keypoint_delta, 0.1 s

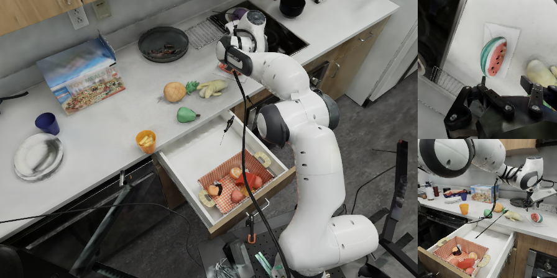R 93 946 1032, -21 91 35, -27 29 -92, 76. Camera 1239, 0 84 54, 100 0 0

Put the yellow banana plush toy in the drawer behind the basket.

R482494485485512485532507466
